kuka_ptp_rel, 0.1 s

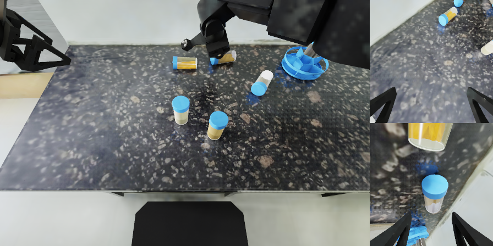R joints -81 7 96 -45 -38 50 64, 738 -92 85, 39 -30 -87, 92 21 34, 56. L joints 30 -54 -9 97 75 -30 -78, 560 329 211, 46 -48 -75, -71 -70 1, 99. Torso joints 60. Base. Camera 219 25 458, 50 0 -87, 0 -100 0

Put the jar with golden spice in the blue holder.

R: PTP_REL {A1 0.00, A2 -0.34, A3 0.21, A4 0.84, A5 0.61, A6 0.00, A7 -0.88}
R: GRIP(57.2)
